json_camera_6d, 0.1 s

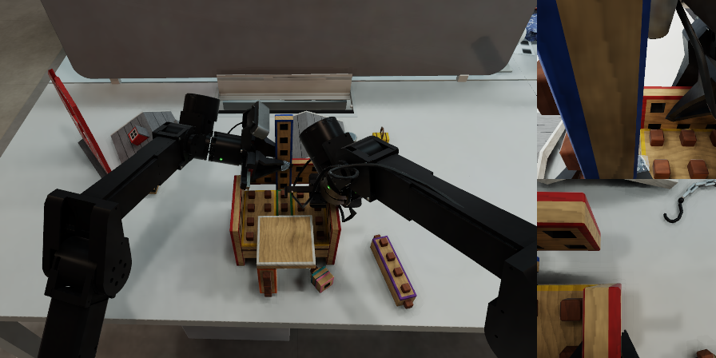R 118 32 747, 3 17 98, 100 -1 -3, 16. L 32 -38 761, 97 16 18, -1 76 -65, 27. Camera 701, -3 -64 -77
{"right": {"position": [0.118, 0.032, 0.747], "rotation": [-0.009, -0.985, 0.171, 1.000, -0.014, -0.028], "gripper": 0.016}, "left": {"position": [0.032, -0.038, 0.761], "rotation": [0.238, -0.626, -0.743, -0.006, 0.764, -0.645], "gripper": 0.027}}

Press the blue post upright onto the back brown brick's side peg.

{"right": {"position": [0.118, 0.032, 0.747], "rotation": [-0.011, -0.985, 0.170, 0.999, -0.016, -0.028], "gripper": 0.000}, "left": {"position": [0.032, -0.035, 0.757], "rotation": [0.238, -0.624, -0.744, -0.006, 0.765, -0.644], "gripper": 0.000}}
